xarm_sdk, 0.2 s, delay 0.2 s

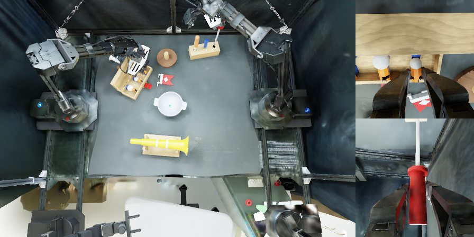R 326 -205 239, 5 -51 -86, 99 16 -3, 21. L 198 149 37, -2 -3 -100, 90 -44 0, 14. Camera -266 -8 1058, 21 -1 -98, -1 -100 1
right.set_servo_cartesian([326.1, -205.3, 239.0, -177.8, 30.7, 100.1])
right.set_gripper_position(301)
left.set_servo_cartesian([197.6, 148.8, 36.9, -179.8, 1.8, 64.0])
left.set_gripper_position(203)

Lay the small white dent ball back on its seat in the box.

right.set_servo_cartesian([325.1, -206.5, 235.7, -177.0, 31.0, 100.7])
right.set_gripper_position(0)
left.set_servo_cartesian([197.7, 148.5, 32.2, -179.9, 1.8, 64.0])
left.set_gripper_position(0)
